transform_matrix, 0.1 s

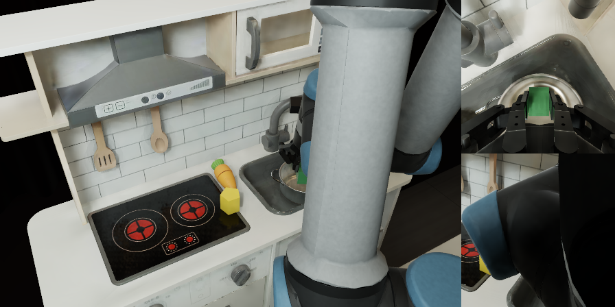R 464 -154 1, 30 -17 -94, -50 -87 0, 25. Camera -113 355 641, 68 -37 -63, -48 -88 0
matrix: 0.813 -0.498 0.301 0.464 -0.467 -0.867 -0.173 -0.154 0.347 0.001 -0.938 0.001; gripper: 0.025

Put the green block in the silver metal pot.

matrix: 0.813 -0.502 0.296 0.466 -0.471 -0.865 -0.174 -0.156 0.343 0.002 -0.939 -0.011; gripper: 0.000
